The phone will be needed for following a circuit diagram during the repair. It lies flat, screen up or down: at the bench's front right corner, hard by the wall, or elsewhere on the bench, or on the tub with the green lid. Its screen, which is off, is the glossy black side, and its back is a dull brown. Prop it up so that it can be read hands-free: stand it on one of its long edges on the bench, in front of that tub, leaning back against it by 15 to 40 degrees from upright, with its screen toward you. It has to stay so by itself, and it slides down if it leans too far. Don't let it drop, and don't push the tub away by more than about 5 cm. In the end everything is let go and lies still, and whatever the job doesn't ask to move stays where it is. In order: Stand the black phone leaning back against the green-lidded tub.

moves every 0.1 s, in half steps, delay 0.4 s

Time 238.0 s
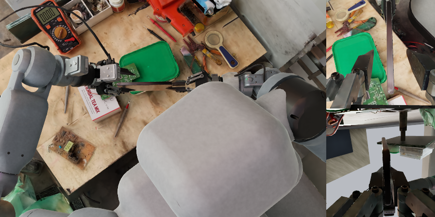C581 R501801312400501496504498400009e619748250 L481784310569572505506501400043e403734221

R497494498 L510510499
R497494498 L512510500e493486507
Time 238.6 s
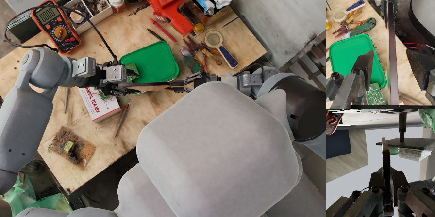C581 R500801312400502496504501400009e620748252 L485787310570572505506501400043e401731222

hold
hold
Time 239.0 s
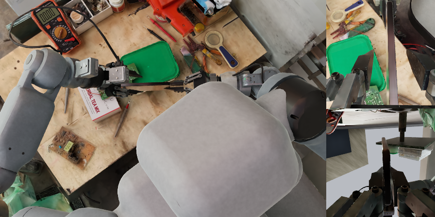C581 R500800312400501496504501400009e620748252 L486788310570572505506501400043e400729223

L500502500500500500468
L500502500500500500488
L499500502500500500492e491482506
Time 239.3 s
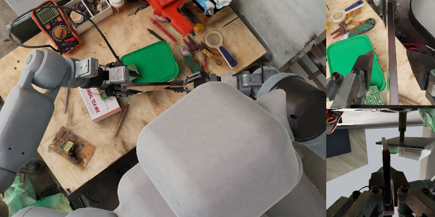C581 R500800312400501496504501400009e620748252 L486788310569572505506501400038e400729223

L499500502500500500492e491480506
R501500498500500500534 L499500502500500500492
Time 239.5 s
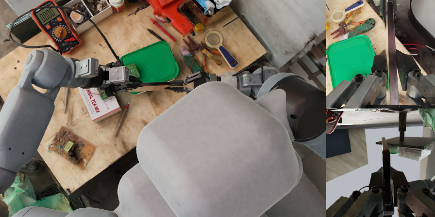C581 R500800312400501496504501400009e620748252 L486788310570572505506501400010e400729223

R501500498500500500534
R500502500498500499529
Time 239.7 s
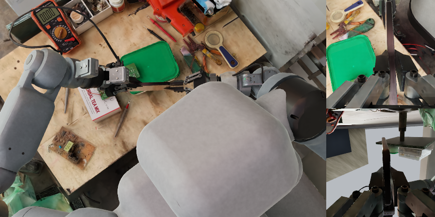C581 R500800312400501496504501400009e620748252 L486788310570572505506501400008e400728223

R502504501498500499511
R523502500497502501500 Le492482505
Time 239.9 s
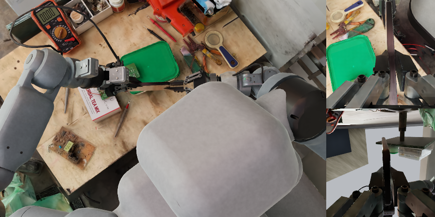C581 R499799312400501495505501400013e620748252 L486789310569572504505501400008e399727224

R544502501493504503500 Le491480506
R565500505489506503500 L496500500
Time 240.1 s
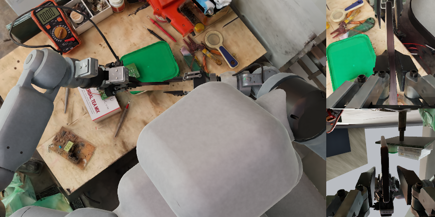C581 R499799312400501495505501400036e620748252 L486789310569572505506501400008e399727224

R576494507489506503500
R567494506492506502500
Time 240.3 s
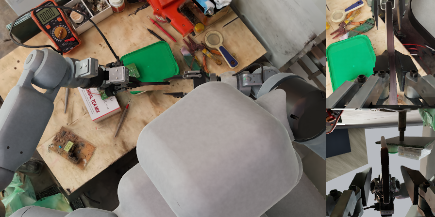C581 R500799312400500495505500400042e620747252 L486788310570571505506501400008e399726224

R557478507486508503500e502478463
R550458510482510506500e496476450
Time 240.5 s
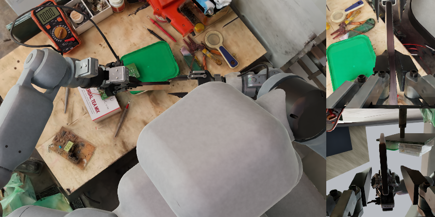C581 R506798312400497498503496400042e623744251 L486788310570572505506501400008e399725224

R546448513486512508500
R540452511487510506500 L504504500497496501492
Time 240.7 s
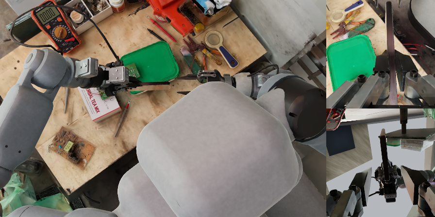C581 R511797313400496499501494400042e625742250 L486788310570572505506501400008e399725224

R536458506487508506500 L509506501494492499492e497494501
R522476502493504503500e498486480 L520512498489484495492e500502496
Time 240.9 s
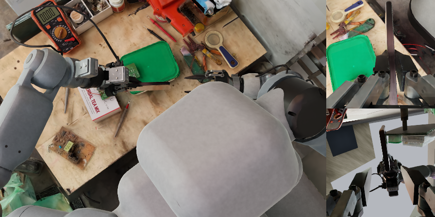C581 R516794313400494502499488401042e626739248 L486788310570572505506501400008e398725224

R509494501e492500486 L526518495483478497492
L533522492482474496492
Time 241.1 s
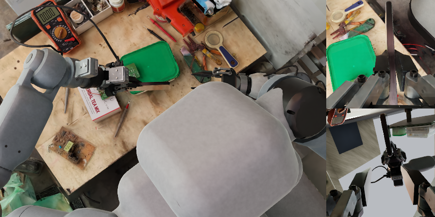C581 R521789315401491506495483402042e626736244 L486789310570572505506501400008e398724224

L538522493480474494492
L534536495483478494492
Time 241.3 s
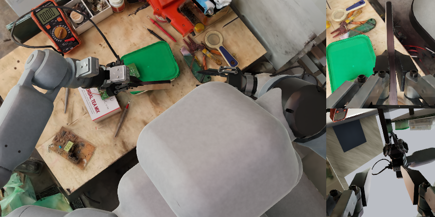C581 R524785315401489509493479402042e627733242 L487789311570571506511498401008e398724224

L531548500486480496492
L522564502490486496492
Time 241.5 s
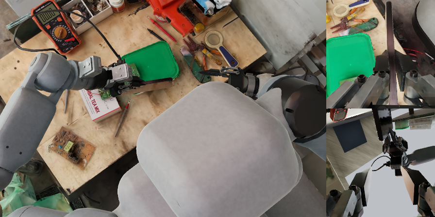C581 R524784315401490509493479403042e627733241 L489791311570571508520492402008e399725224

L515572502495494497492
L508568503496496500492
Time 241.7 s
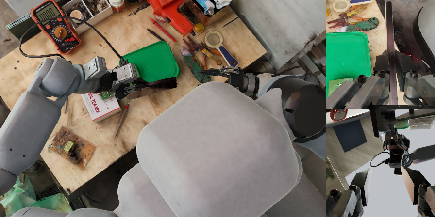C581 R524784315401490509493479402042e626733241 L492794311570570510529485405008e400728223

L508558503496496500492
L508548503
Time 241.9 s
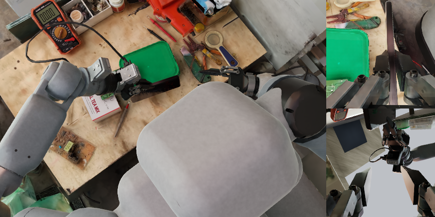C581 R524784315401490509493479402042e626733241 L494799312570570512535481408008e402731222

L507542500497498498492
L506536499
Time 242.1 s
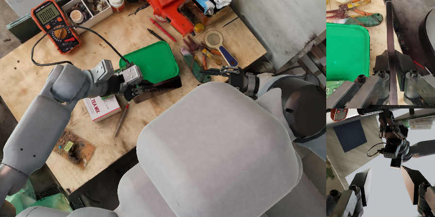C581 R524784315401490509493479402042e626733241 L495806312571570513536480409008e403734223

L506528501
L506522499
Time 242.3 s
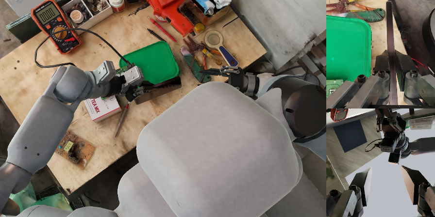C581 R524784315401490509493479402042e626733241 L496811313570570513537479410008e405736224

L506518499497498501492
L506516499
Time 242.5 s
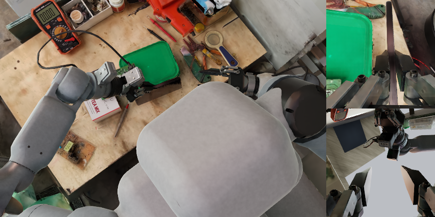C581 R524784315401490509493479402042e626733241 L496815313571570513538478410008e406738225

L506514499
L506514499
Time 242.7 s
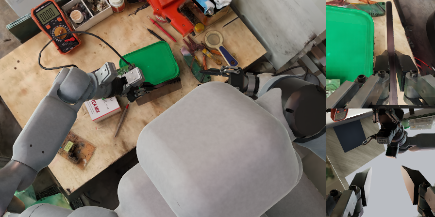C581 R524784315401490509493479402042e626733241 L496817314571569513538478410008e407739225

L506516499
L507512497
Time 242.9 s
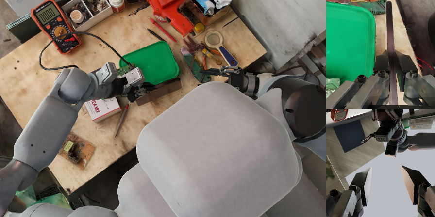C581 R524784315401490509493479402042e626733241 L496819314570570513539477411008e407739225

L505506496
L505502496
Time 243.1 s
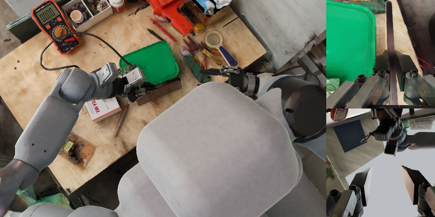C581 R524784315401490509493479402042e626733241 L496820314570570513539477411008e407740226

L504502498
L504502498
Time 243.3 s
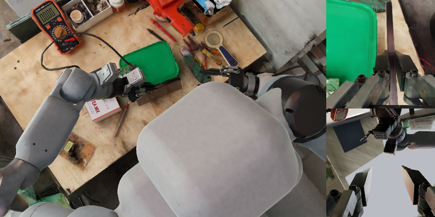C581 R524784315401490509493479402042e626733241 L496821314570570513539477411008e408740226

L504500498
hold
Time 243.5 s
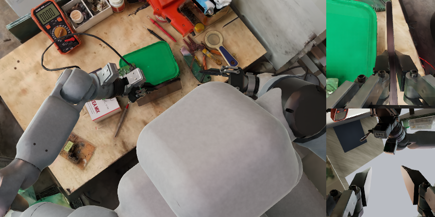C581 R524784315401490509493479402042e626733241 L497821314570570513539477411008e408740226

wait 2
L503506499
L502510501
L501512503
L498514503
L499514502
L498514499
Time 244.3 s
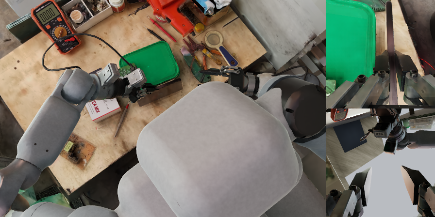C581 R524784315401490509493479402042e626733241 L497822314571570512539477411008e408741226

L497514501
L497516501
